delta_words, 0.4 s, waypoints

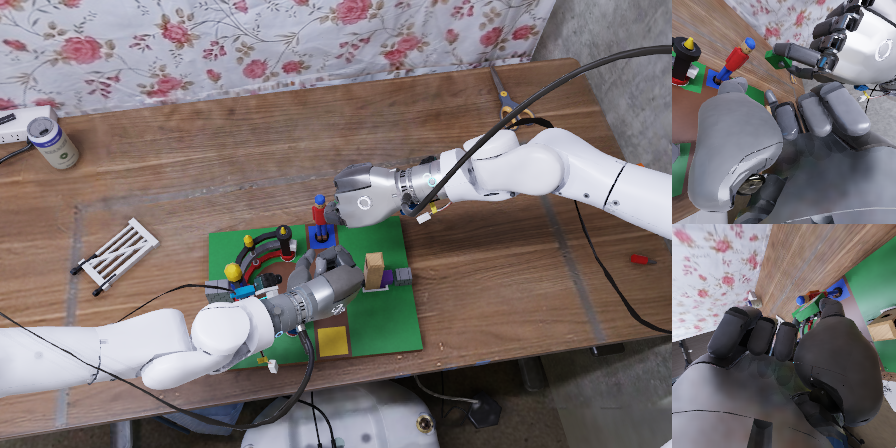R 23 809 453, -22 72 66, 98 16 15, 37, tips -70 -141 226, -67 -192 229, -24 -140 128, -9 -151 127, 10 -155 115. L -19 835 372, -12 28 95, 99 -3 14, 33, tips -68 152 208, -68 195 209, -31 151 116, -11 156 108, 6 158 101. Camera 1037, 0 89 45, 100 0 0

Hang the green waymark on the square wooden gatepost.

R right 37 down 94 near 15 tipnear 16 cw 1 tipright 9 close 37i500500500 L right 35 down 54 near 50 tipnear 19 ccw 2 tipright 27 close 1r500500500l500500500
